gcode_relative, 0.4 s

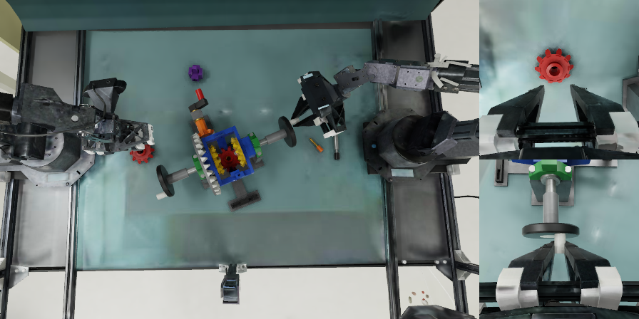R 47 -166 122, -22 56 -80, 93 37 0, 12. L -6 248 83, -1 -6 -100, 13 -99 5, 34. Camera -161 -10 797, 16 -2 -99, -2 -100 2

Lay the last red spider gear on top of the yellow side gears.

T1 G91 G1 X0.0 Y0.0 Z0.0 A0.0 B0.0 C0.0 S10.1
T2 G91 G1 X0.4 Y0.3 Z-11.5 A3.0 B-0.1 C0.9 S35.2
